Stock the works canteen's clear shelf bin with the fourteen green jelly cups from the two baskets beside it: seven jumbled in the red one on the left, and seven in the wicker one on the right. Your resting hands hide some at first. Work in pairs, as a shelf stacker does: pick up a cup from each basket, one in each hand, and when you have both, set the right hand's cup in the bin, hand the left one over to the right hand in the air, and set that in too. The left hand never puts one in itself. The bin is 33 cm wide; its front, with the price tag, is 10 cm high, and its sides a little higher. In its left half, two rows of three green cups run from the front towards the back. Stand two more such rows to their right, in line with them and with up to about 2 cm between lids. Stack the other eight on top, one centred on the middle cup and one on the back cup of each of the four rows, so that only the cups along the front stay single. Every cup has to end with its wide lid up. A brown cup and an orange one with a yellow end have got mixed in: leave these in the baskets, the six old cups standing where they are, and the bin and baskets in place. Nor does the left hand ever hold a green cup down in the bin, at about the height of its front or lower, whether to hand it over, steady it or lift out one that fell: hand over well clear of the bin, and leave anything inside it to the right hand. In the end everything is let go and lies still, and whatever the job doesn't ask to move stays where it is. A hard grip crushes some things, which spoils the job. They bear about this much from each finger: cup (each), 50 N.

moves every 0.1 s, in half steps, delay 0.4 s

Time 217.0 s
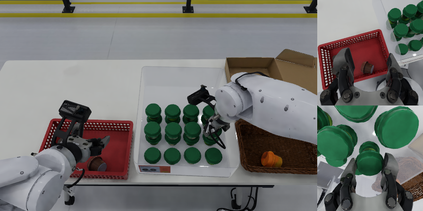C554 R543673347491598516583498555060e592579279 L453644330523561576595503469076e378572244

hold
hold
hold
hold
hold
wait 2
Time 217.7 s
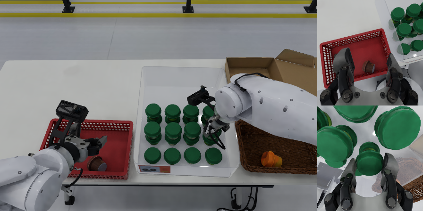C554 R543674347491598516583498555060e591580279 L451644330522561576595502470076e377572243

R500500500500500500514 L485502498496496500500
R500500500500500500507 L470506498493490500500
R502478499 L448510497488484500500
R501456502 L434514497486480500500
R498442501504502510500 L426512499486478500500
R494442502505504518500 L425514498484478501500
R498460501502504515500 L450508499488486500500
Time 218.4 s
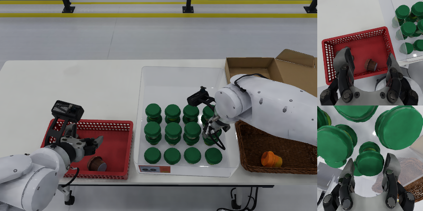C554 R543674346491598516583499556068e593579279 L446645329517565574597501476076e376571241

R490470499505502523500 L455506500491488501500
R485472495507504533500 L451510498488486500500
R489476493507508538500 L462508500493488500500
R484480489507506538500 L487500501
R483482487506506536500
